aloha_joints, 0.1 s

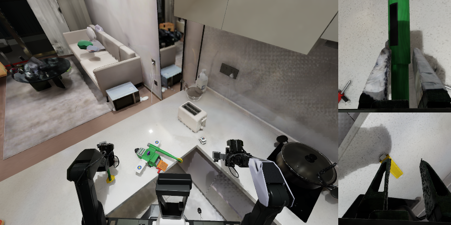R joints 2 99 -53 3 -5 -83, 384 -336 141, 52 -8 -85, 84 -10 53, 33. L joints 8 112 -37 -36 28 -8, 389 462 87, 54 54 -64, 51 -82 -26, 26. Camera -50 2 966, 70 3 -72, 4 -100 0
[0.134, 1.957, -0.649, -0.635, 0.486, -0.132, 0.26, 0.032, 1.728, -0.923, 0.060, -0.090, -1.447, 0.32]

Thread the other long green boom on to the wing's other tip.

[-0.039, 1.768, -0.549, -0.521, 0.588, -0.472, 0.13, 0.032, 1.728, -0.923, 0.060, -0.090, -1.447, 0.32]
